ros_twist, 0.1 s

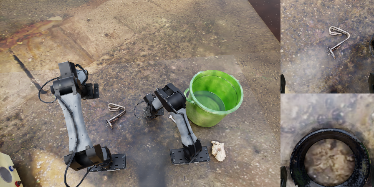R 348 -74 24, 27 -1 -96, 0 -100 1, 97. L 270 277 483, 44 1 -90, 2 -100 0, 98. Camera -161 39 1161, 51 -2 -86, -8 -100 -2

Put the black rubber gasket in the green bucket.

right_twist: {linear: {x: 0.029, y: -0.001, z: -0.002}, angular: {x: 0.00, y: 0.00, z: 0.00}}
right_gripper: {position: 0.098}
left_twist: {linear: {x: 0.000, y: 0.000, z: 0.000}, angular: {x: 0.00, y: 0.00, z: 0.00}}
left_gripper: {position: 0.098}
